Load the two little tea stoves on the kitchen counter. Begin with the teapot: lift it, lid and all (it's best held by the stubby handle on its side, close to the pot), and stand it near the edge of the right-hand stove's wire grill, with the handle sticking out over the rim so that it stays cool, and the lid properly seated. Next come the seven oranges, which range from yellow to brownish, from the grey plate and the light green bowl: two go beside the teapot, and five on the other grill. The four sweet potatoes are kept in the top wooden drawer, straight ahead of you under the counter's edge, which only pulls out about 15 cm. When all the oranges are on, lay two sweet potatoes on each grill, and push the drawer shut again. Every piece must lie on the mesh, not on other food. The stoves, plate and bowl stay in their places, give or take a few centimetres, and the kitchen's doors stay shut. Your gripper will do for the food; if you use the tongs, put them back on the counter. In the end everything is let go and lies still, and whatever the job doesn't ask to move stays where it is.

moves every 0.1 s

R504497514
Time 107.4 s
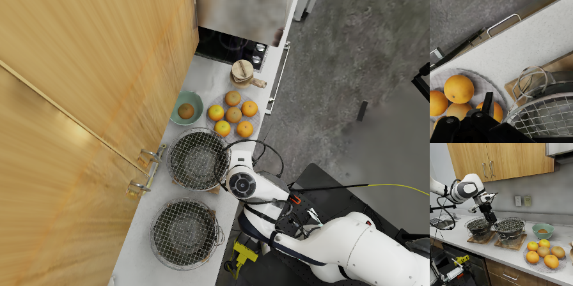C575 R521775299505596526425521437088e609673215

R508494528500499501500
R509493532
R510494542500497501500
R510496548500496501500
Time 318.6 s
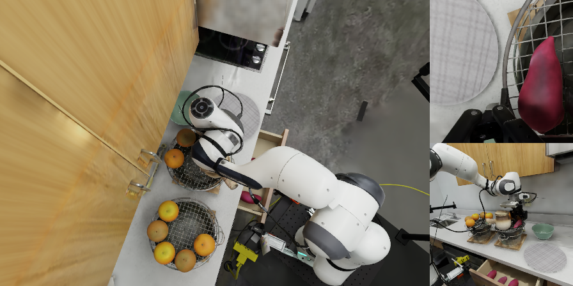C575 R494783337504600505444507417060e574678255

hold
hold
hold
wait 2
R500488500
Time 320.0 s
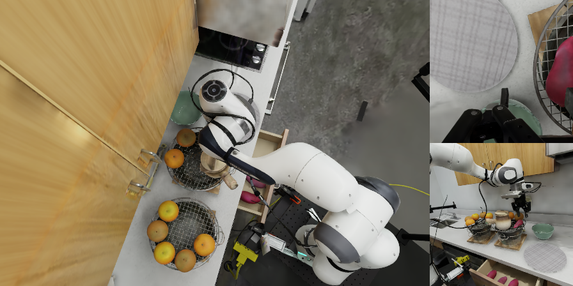C575 R503766345502600507445507417060e580676252

R538507507
R541515499499498498500
R534516496
R535521494500497500500
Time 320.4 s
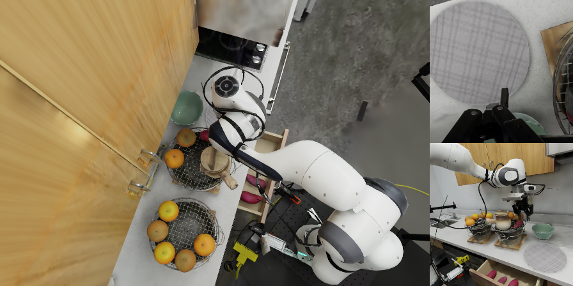C575 R511769346503600505446506416060e583675252

R535526492502496500500
R536529490502496500500
R537534486503496500506
R538535485503496499506
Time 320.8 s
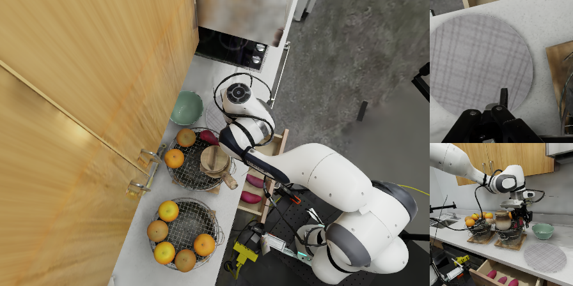C575 R520777344502600505449505414064e587673249

R538537483504495499505
R531529486504496499500
R530529485504496499500
R530530484504495499500
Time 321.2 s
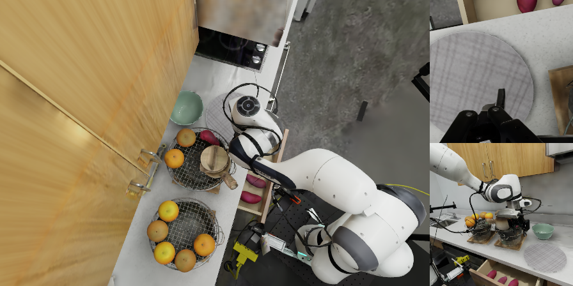C575 R526786340502600506452506413066e590673247

R533534483504495499500
R528528486503496499500
R528530485503496499506
R528531485503495499506
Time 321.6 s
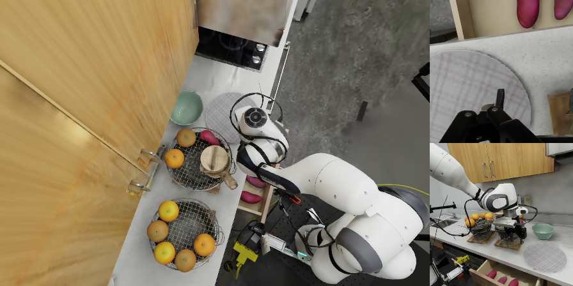C575 R533797334502600507455507411070e592672246

R530535483504495499505
R526528485503496499500
R525529484503496500500
R525530484503495500500
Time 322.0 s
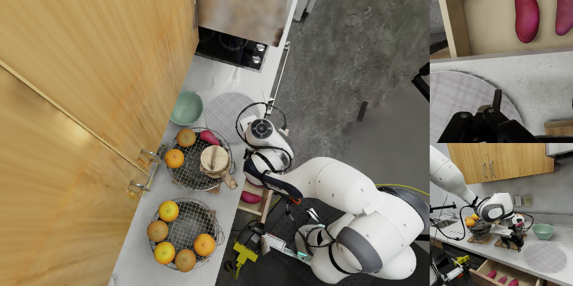C575 R539806329502600508458508409072e592672246

R527535483504495500500
R524529486503495499500
R523533487503495499506
R521536488503495499506
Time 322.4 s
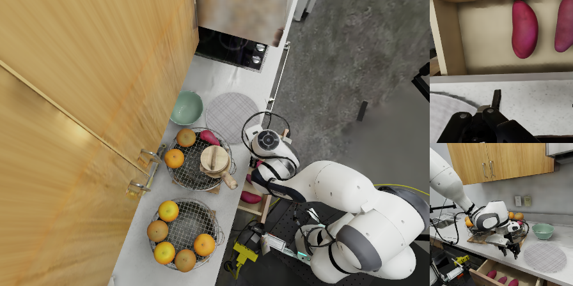C575 R544815324502599510462510408076e592672247

R521543488503494499500
R518536491502495499500
R515540494501496499500
R511542498501497499500
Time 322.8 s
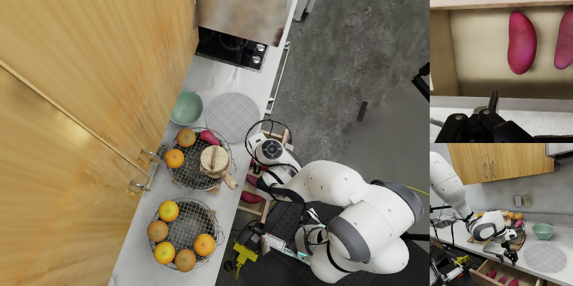C575 R548825321501599511466511407078e588674252

R510545500501497500500
R509539501
R508536502
R505531503
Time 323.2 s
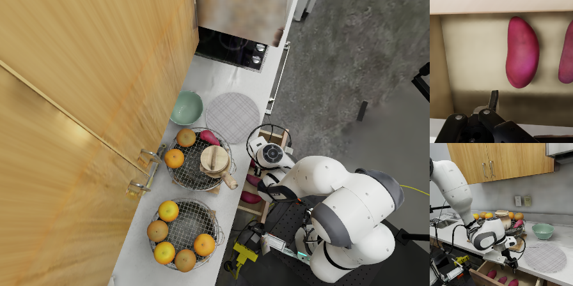C575 R550835320501599512467512406078e581678259

R503527504
R501524505
R500519505
R499516506
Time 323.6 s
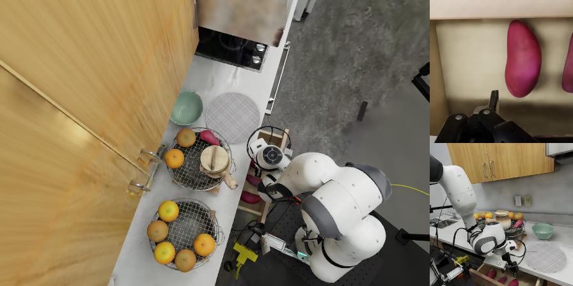C575 R551841320502599512467512406078e577681264

R499515505
R499515505
R499515504
R499516504
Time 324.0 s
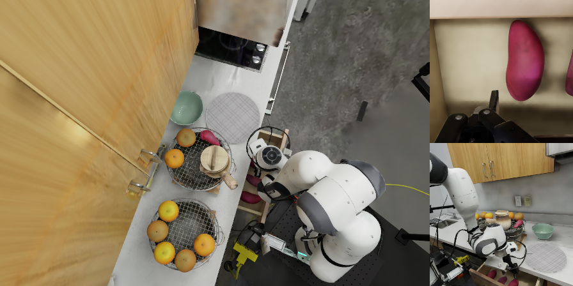C575 R551843321502599512467512406078e574683266

R499514504
R499511504
R499508503
R499506503
